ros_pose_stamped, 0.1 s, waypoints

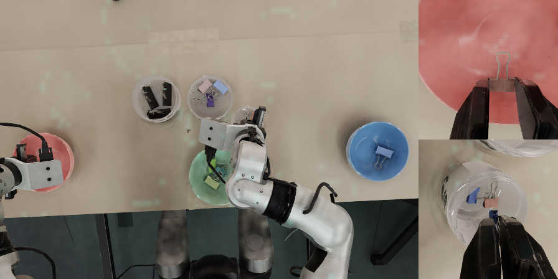R 353 -79 76, 33 -8 -94, 92 -21 34, 3. L 281 374 64, 8 9 -99, -100 1 -8, 17. Camera 338 -4 722, -2 1 -100, -3 -100 -1
right_pose: {position: {x: 0.3531, y: -0.0787, z: 0.0765}, orientation: {x: 0.771, y: 0.612, z: 0.107, w: 0.136}}
right_gripper: {position: 0.0027}
left_pose: {position: {x: 0.2808, y: 0.3742, z: 0.0643}, orientation: {x: -0.704, y: 0.707, z: 0.003, w: 0.058}}
left_gripper: {position: 0.0175}

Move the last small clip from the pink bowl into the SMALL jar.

right_pose: {position: {x: 0.3558, y: -0.0756, z: 0.0784}, orientation: {x: 0.767, y: 0.615, z: 0.113, w: 0.143}}
right_gripper: {position: 0.0000}
left_pose: {position: {x: 0.2786, y: 0.3642, z: 0.0915}, orientation: {x: -0.703, y: 0.709, z: -0.002, w: 0.054}}
left_gripper: {position: 0.0000}
